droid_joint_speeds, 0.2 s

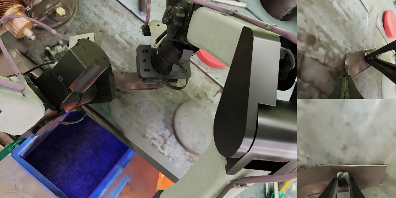R joints -8 104 58 -38 1 -8, 313 -279 20, 8 -2 -100, -1 -100 2, 11. L joints -53 120 57 27 3 -56, 300 -184 36, 44 -67 -59, -17 -71 68, 0. Camera -1 0 707, 34 -34 -88, -12 -94 32

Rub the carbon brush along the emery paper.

[-0.24, 0.08, 0.11, -0.02, -0.01, -0.21, 1.00, 0.00, 0.00, 0.00, 0.00, 0.00, 0.00, 1.00]
